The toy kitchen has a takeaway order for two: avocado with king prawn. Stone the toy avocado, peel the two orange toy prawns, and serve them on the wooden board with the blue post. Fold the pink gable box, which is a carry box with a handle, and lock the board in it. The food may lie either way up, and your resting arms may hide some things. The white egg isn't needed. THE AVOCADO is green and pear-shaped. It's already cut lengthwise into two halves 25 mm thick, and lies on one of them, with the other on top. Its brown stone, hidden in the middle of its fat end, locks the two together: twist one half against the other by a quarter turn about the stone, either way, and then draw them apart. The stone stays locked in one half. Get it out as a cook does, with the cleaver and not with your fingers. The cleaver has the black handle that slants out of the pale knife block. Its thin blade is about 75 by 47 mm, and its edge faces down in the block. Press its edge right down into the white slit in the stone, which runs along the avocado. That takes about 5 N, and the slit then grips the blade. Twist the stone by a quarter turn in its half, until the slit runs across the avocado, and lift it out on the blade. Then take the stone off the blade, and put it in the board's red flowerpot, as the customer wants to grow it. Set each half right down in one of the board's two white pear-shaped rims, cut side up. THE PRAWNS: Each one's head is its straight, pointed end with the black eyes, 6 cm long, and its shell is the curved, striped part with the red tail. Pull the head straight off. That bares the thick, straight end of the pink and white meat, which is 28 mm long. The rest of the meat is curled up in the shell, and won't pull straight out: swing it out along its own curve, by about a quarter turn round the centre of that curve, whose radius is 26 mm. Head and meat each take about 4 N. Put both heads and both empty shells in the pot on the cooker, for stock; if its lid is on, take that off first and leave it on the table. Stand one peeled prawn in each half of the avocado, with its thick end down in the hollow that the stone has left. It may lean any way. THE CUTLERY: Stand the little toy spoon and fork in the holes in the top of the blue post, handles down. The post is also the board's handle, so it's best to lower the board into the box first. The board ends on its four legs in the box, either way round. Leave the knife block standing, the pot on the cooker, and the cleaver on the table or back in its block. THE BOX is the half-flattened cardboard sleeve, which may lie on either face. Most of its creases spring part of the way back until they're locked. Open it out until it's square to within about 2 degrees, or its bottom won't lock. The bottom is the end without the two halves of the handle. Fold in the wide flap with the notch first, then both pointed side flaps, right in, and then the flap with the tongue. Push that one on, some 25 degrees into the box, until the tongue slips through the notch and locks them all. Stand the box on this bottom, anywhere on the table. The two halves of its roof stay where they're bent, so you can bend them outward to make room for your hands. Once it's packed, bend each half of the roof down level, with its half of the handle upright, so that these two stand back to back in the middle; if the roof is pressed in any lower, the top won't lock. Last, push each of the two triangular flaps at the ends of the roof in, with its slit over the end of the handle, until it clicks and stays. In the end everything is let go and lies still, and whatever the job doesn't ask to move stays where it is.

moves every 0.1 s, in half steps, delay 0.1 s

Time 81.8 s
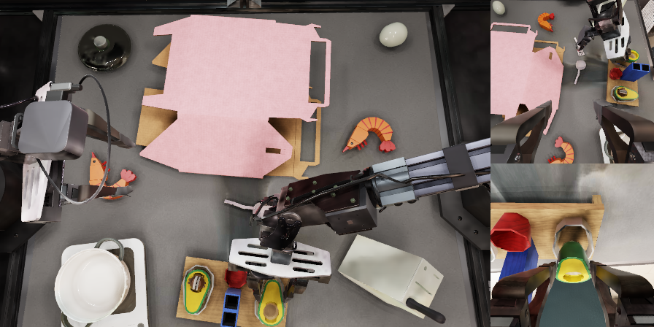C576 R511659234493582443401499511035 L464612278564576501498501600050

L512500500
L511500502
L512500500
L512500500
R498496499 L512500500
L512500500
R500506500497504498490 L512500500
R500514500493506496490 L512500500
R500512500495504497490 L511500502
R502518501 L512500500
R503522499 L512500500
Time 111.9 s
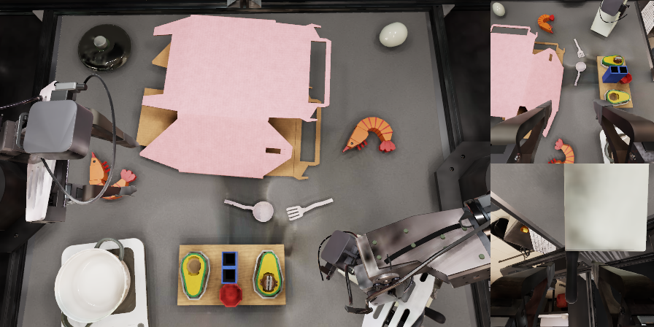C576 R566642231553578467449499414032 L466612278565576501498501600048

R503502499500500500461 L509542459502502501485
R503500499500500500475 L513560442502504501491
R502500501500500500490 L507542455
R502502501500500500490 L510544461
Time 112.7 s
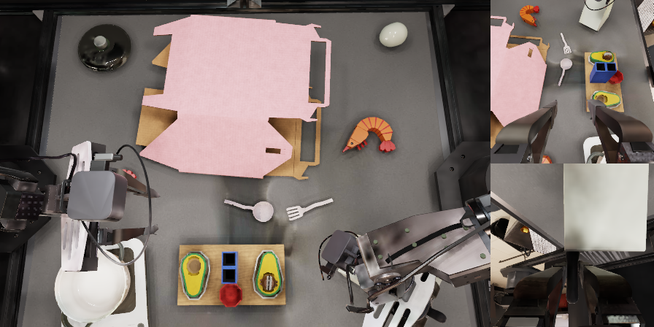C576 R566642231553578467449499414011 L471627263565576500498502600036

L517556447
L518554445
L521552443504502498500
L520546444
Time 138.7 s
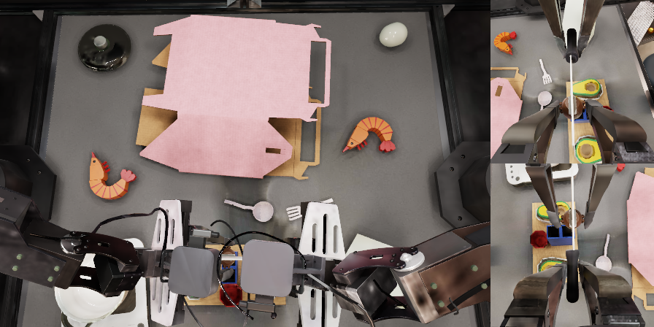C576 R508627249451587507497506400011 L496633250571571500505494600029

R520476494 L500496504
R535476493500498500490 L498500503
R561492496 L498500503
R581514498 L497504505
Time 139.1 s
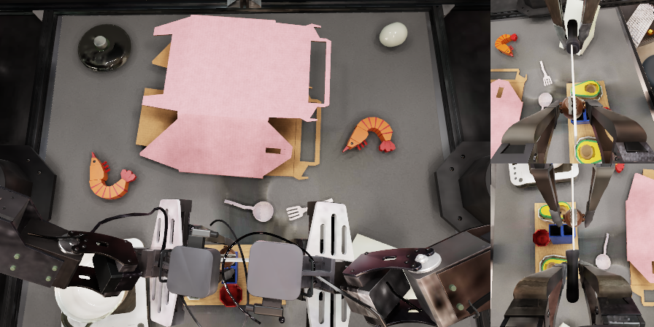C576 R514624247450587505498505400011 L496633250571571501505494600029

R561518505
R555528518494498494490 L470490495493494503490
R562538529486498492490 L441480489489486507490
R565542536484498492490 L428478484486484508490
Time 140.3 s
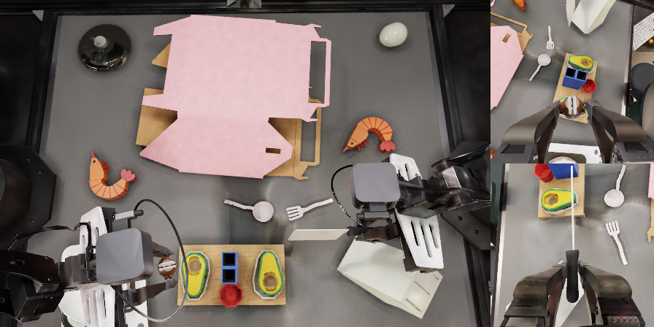C576 R546639261458586470506469405011 L474626246560580503472517594029

R572556533469500485490 L476502478490480513490
R574554532467500484490 L481502477491480511490
R576554529465500485490 L485506479492478514490
R574552525465500485490 L488508478492480514490
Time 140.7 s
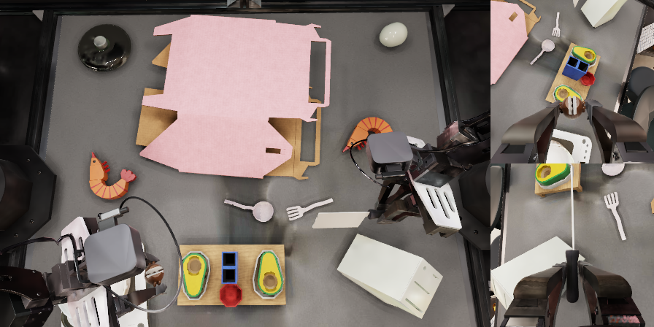C576 R555645267463582457507456410011 L472626244554584506458521589029

R576550521463500487490 L491508480492478514490
R577550520462498486490 L492508479493478515490
R572546516463498487490 L494508480494480513490
R564552511465498488490 L498510477494476513490
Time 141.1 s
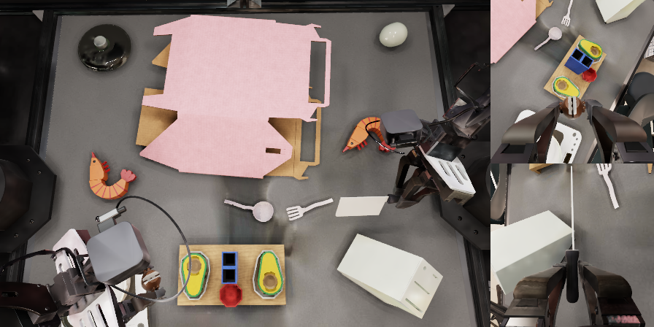C576 R567653274467575442506441420011 L471627242545589509442522578029

R561562505469498490490 L499514478495472516490
R545550495475498491490 L500510481497480512490
R530548486483500494490 L504510482497478512490
R518554478487498494490 L509512482495470516490
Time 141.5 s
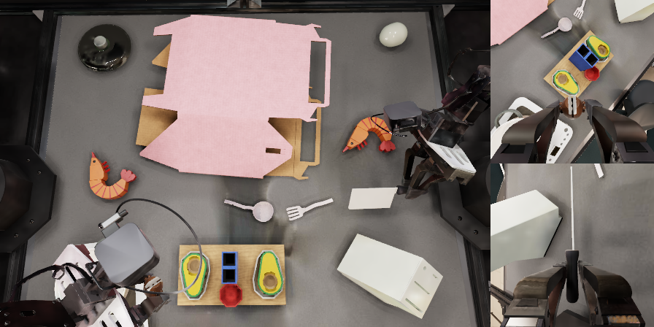C576 R572662276470570436506434425011 L472628240537592512428520567029

R515550476489500495490 L516516482496464518490
R514538478489502495490 L519518484496462518490
R514520478490502496490 L527520486497462517490
R514510478490502496490 L535524486495462516490
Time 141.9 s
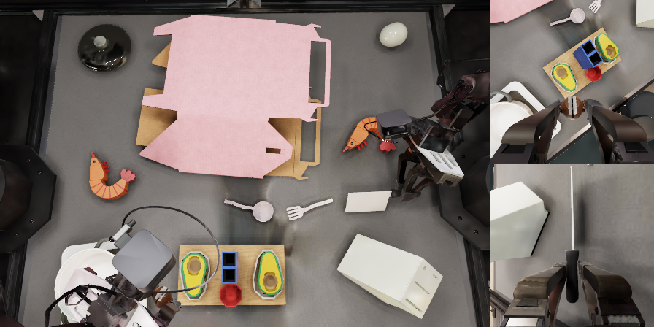C576 R572668276470570436505434425011 L475630237525595515415515550029

R515502476489500498490 L542526486496460514490
R516502477489500498490 L548526487496460514490
R515500479490500496490 L553528486497460512490
R515500479490500496490 L555528487497460512490
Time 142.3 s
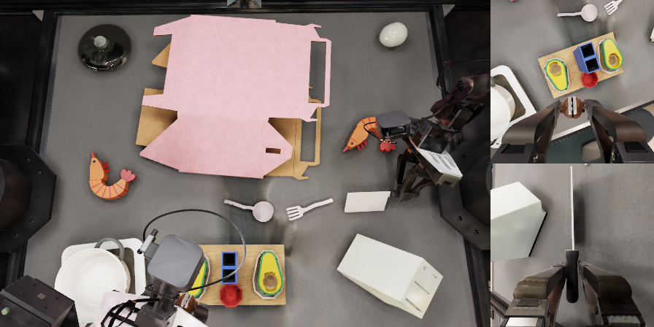C576 R572668276470570436505434425011 L484635235514598517404509526029

R515502479490500496490 L556536490497458512490
R514500478490500496490 L553542490497462512490
R515500479490500496490 L535530496496474510490
R514500478490500496490 L516530501499486506490
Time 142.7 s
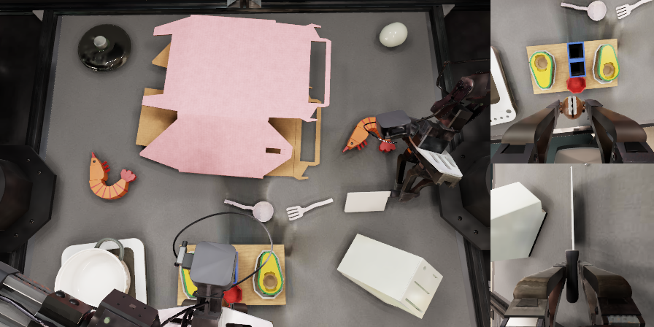C576 R572668276470570436505434425011 L494643233503599517400502503029

R514502478490500496490 L505532503501494503490
R515500479490500496490 L501534503
R515500479490500496490 L497534505501498503490
R515502479490500496490 L493530507
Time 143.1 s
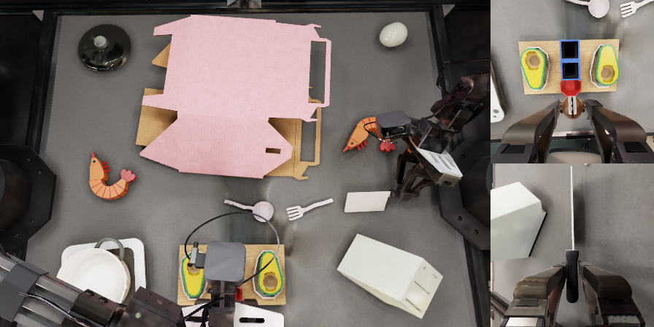C576 R572668276470570436505434425011 L495647233503599516400503501029

R514502478490500496490 L492526509
R514500478490500496490 L491524506500498504490
R514500478490500496490 L492522505
R516500477490500496490 L491522506
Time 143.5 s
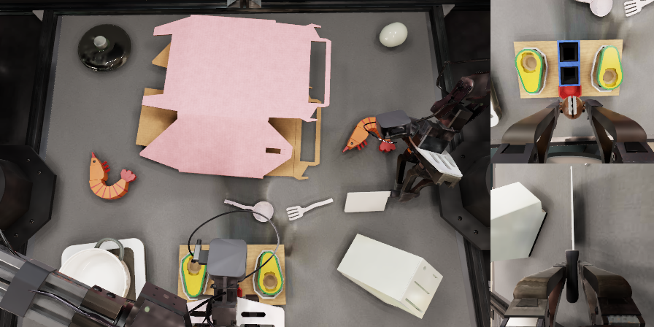C576 R572668276470570436505434425011 L496651234502599516400502501029

R515500479490500496490 L491522506502498504490
R514500478490500496490 L491514504
R516500477490500496490 L492510502
R513500480490500496490 L492506502
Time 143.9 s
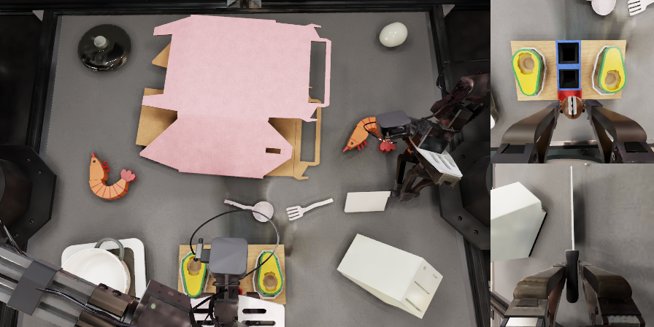C576 R572668276470570436505434425011 L496653235502599516400502500029

R516500477490500496490 L491504504
R515500479490500496490 L492502502
R515500479490500496490 L491502504
R515500476490500496490 L491502504
R515502479490500496490 L490502501
R514500478490500496490 L489502503
R514500478490500496490 L491504504
R514500478490500496490 L491502504
R515500479490500496490 L490504501
R515500479490500496490 L490502501
R515500479490500496490 L491502504
R515502479490500496490 L492502502
R514500478490500496490 L489512503502500504490
R515500479490500496490 L487520502504500505490
R515500479490500496490 L486526500506502506490
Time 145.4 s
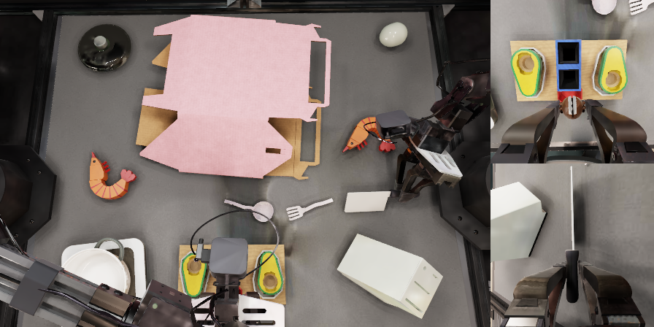C576 R572668276470570435505434425011 L496655235501599516400501500029

R514500478490500496490 L489522503
R514500478490500496490 L489520503
R515500476490500496490 L490514501
R514500481490500496490 L489516503
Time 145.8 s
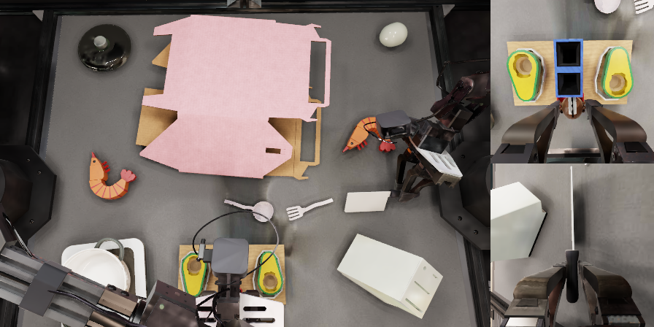C576 R572668276470570435505434425011 L496658235500598518400500500029

R514500478490500496490 L489518503501500503490
R515500479490500496490 L491516504
R515500479490500496490 L489510503
R514500478490500496490 L491504504
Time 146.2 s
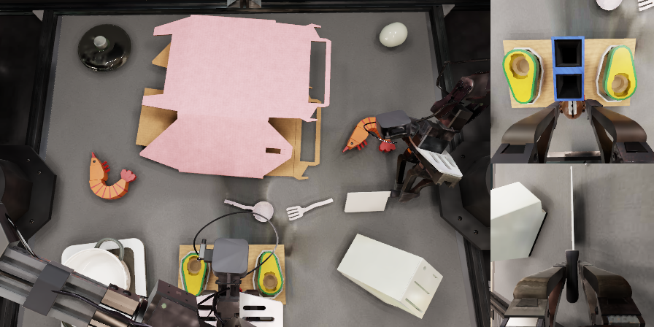C576 R572668276470570435505434425011 L496660235501599517400501500029

R514500478490500496490 L489506503
R515500479490500496490 L489504503
R515500479490500496490 L490502501
R514500478490500496490 L490502501
R515500476490500496490 L489502503
R514500478490500496490 L489502503
R514500478490500496490 L492502502
R514500478490500496490 L492502502
R515500479490500496490 L490502501
R515500479490500496490 L490502501
R515500479490500496490 L490500501
R515502479490500496490 L491502504
R514500478490500496490 L492500502
R514500478490500496490 L490502501
R514500478490500496514 L490502501502500504514
R514500478490500496514 L490500501501500503509
R515500479490500496511 L492502502501500503507
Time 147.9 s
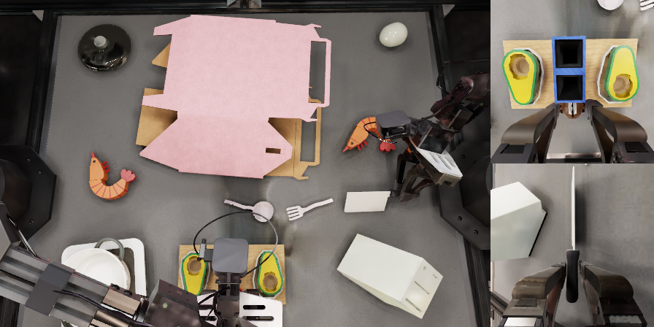C576 R572668276470570435505434425023 L495660235500598518400500500038

R515500479490500496500 L493500500
R513500480490500496500 L493498500
R514500478490500496500 L493500500
R514500478490500496500 L492500502
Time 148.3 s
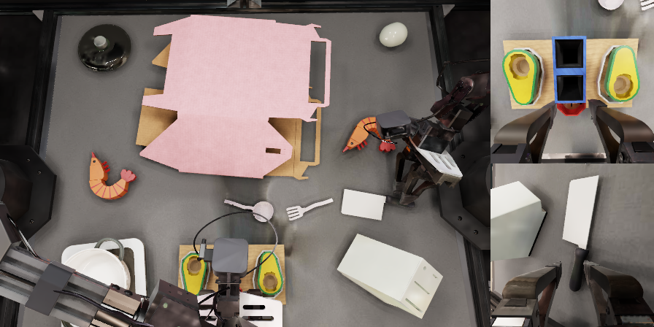C576 R572669276470570435505434425023 L495660235500598517400500500038

R514500478490500496500 L492500502
R515500476490500496500 L492500502
R519488493492502497500 L490500501
R523474505491502499500 L493500500
R525446520491502499500 L495460492500500500500
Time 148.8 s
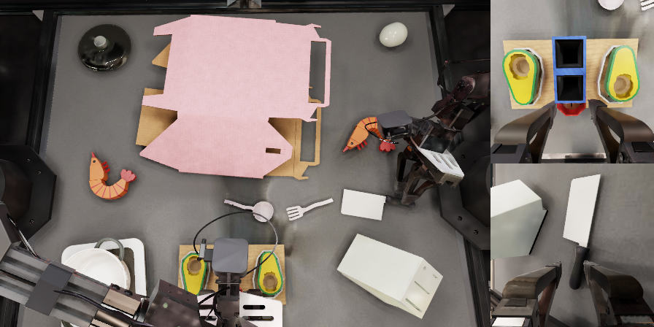C576 R574667277470570435505434425023 L495660235500598517400500500038

R524426526491502499500 L495420485499500497500
R504414517485512493500 L490396489498506496500
R483410504480522487500 L480386497495514497500
R466424493478528486500 L459406510494526501500
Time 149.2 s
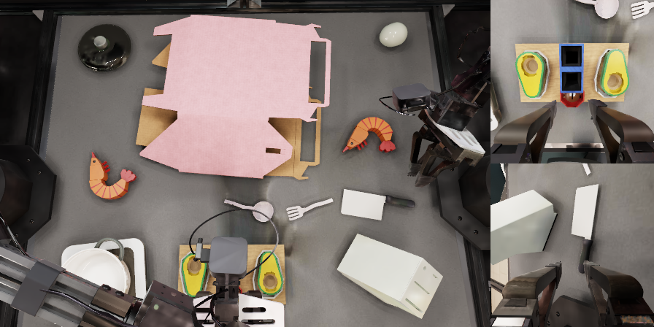C576 R573652283466569436493430429023 L494647236500599517400499504038

R461440487478528486500 L445426527496532502500
R469460485480520490500 L450450528498528503500
R465458485480522490500 L447460536498530503500
R459452486478528486500 L439466545497534505500
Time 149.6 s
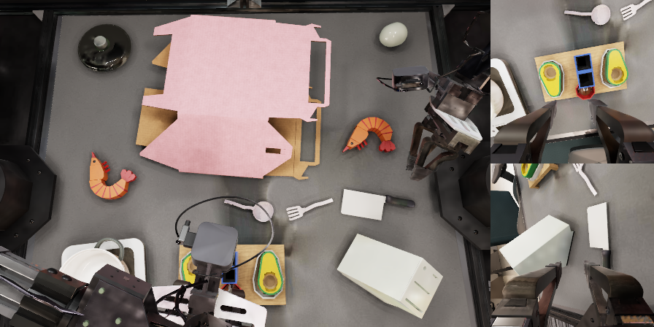C576 R567644283462566436478426437023 L487639239501599515402498521038

R470464488482520491500 L453472534496524502500
R468464487482520491500 L450480535495526504500
R460458489480528487500 L440484540497534505500
R452448487476532485500 L432486549497540505500
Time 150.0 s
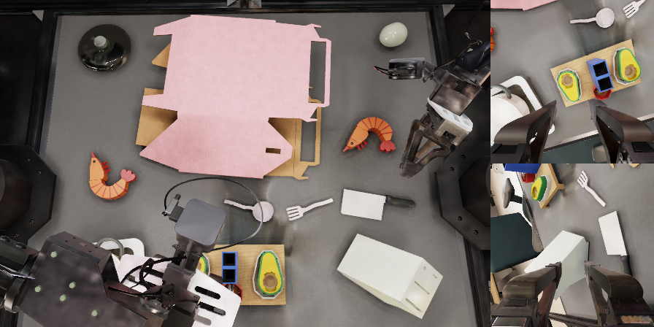C576 R559636283455564437459423451023 L478635247502599512409497542038

R449446487476534485500 L429490550494542506500
R448444489476534485500 L430500553494542506500
R447446491477534484500 L429504550494542506500
R448448489477532484500 L429510550496542507500
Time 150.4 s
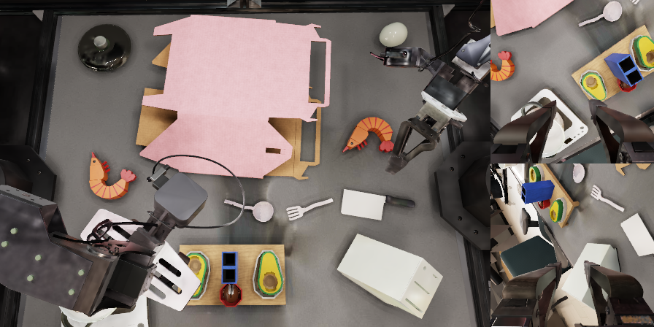C576 R551628282448561440444423470023 L468634255503600509422497562038

R447446491479532485500 L428514547496542507500
R449448492479534485500 L427524549496540507500
R449448492479534485500 L429528550494540506500
R466468493485520491500 L430536548493540507500
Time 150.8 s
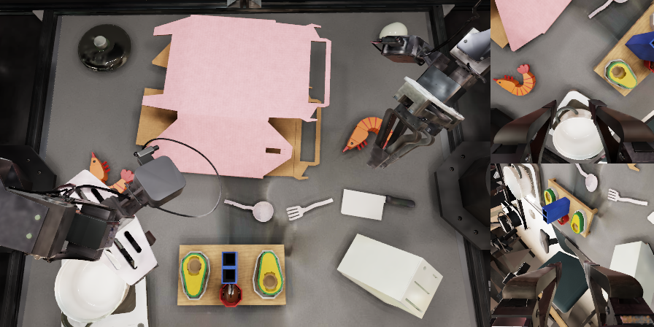C576 R541617281441560446431428495023 L456637264503600505444497583038

R485486493492506497500 L431540547493538507500
R497498498 L451530531497526505500
L450538528497526505500
R499504497 L446548530496532507500
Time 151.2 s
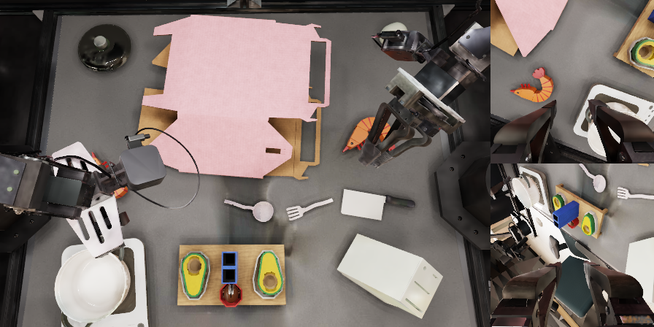C576 R540616281440560447430428497023 L448643271502600503461498592038

R500504496 L452542529496524507500
R500504496 L452548529496522507500
R500504496 L450556528496526507500
R500504496 L450558528496526507500
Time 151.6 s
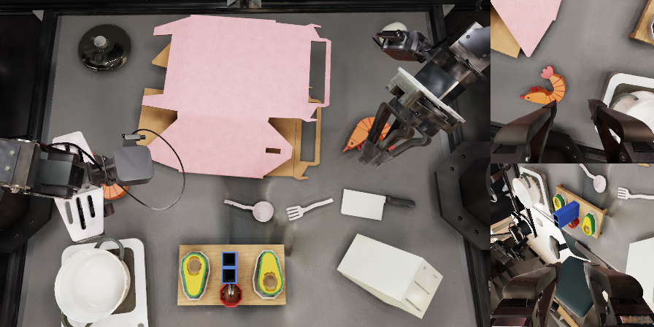C576 R540616281440560447431428497023 L442649276501600501475499597038

R500504496 L462558519496518507500
R500504496 L472554506497510505500
R500504496 L481548500499504506500
R500504496 L482544498499504506500
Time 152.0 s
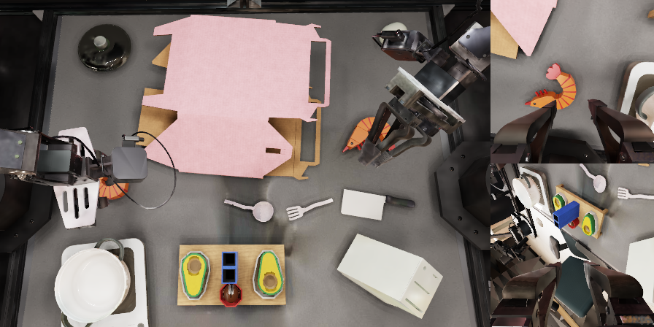C576 R540616281440560447431428497023 L438657279501600500482500598038

R500504496 L484538499499504506500
R502506497 L484534499499504506500
R501506498 L484530499499502506500
R501504498 L482528498499502506500
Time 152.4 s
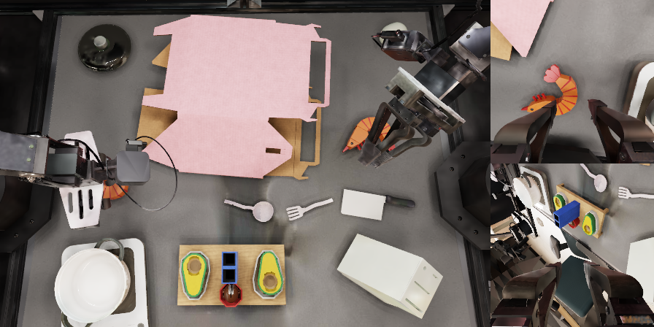C576 R540616281440560446431428497023 L438661279500600500483500599038

R502506497 L484528499499502506500
R501506498 L482528498499504506500
R501506498 L483522497499502506500
R502506497 L485516498499502506500
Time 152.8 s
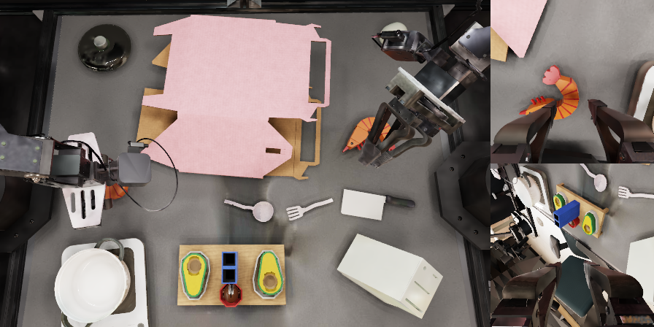C576 R540616281440560446431428497023 L437663279500600500484500599038

R501506498 L485512498499502506500
R501506498 L485512498499502506500
R501504498 L486512496499500506500
R502506497 L486512496499500506500
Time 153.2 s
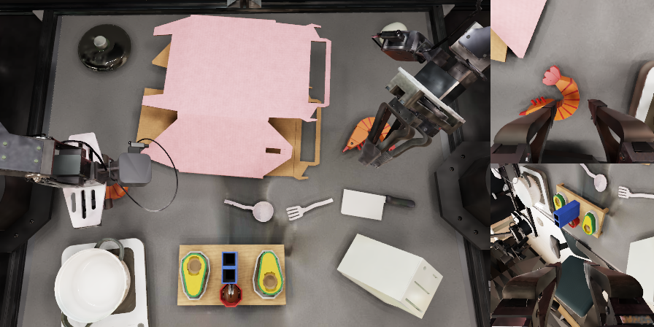C576 R540616281440560446431428497023 L437664279500600500484500599038

R501506498 L485512498499500506500
R501506498 L486512496499500506500
R501506498 L486512496499502506500
R501504498 L486510496499502506500
R501506498 L486510496499502506500
R501506498 L488510497
R501506498 L485510498
R501506498 L488510497
R501506498 L486510496
R501506498 L486520496500504504509
R501506498 L489530495501506503509
R501506498 L489536495500506504506
R501506498 L486534496500504504500
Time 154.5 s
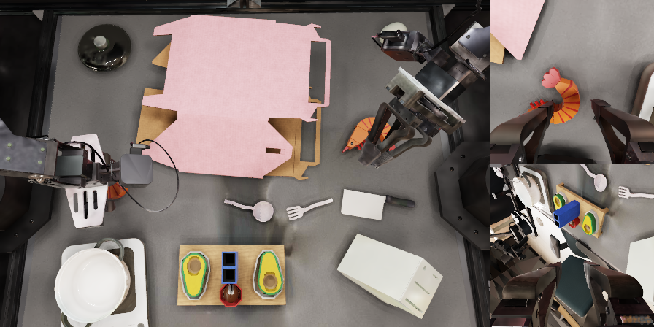C576 R540616281440560446431428497023 L438667279501600500485500599046

R501506498 L483532497500504504500
R501506498 L484524495500504504500
R501506498 L484522495499504506500
R501506498 L485524498499502506500
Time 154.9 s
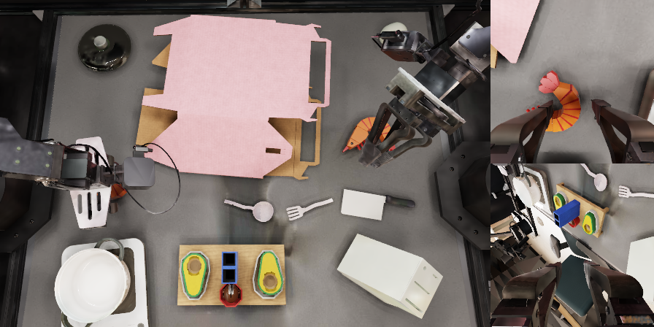C576 R540616281440559446431428497023 L438670279501600500486500599047

R500506500 L483526497499502506500
R501506498 L483526497499502506500
R501506498 L483520497
R501506498 L483516497
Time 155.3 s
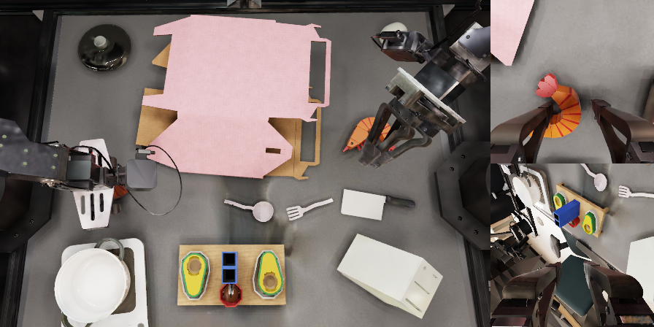C576 R540616281440559446431428497023 L438672279501600500487500599047

R500506500 L483512497
R501506498 L483510497
R500506500 L482512496
R501504498 L483510497
R501506498 L483510497
R501506498 L483510497
R501506498 L483510497
R501506498 L482510496
R501506498 L483510497
R501504498 L483510497
R501504498 L483510497
R500506500498498499523 L483510497500502504460
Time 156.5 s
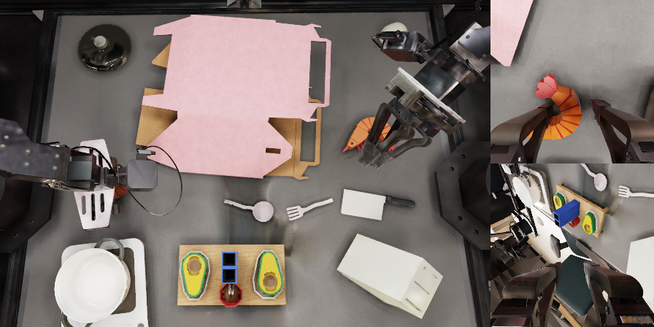C576 R540616281440559446431428497028 L438672279501600500487500599040

R501506498498498499523 L483510497499502506460
R501506498498498499513 L482510496499500506467
R501506498 L483510497499500506475
R501504498 L485510498500500504475
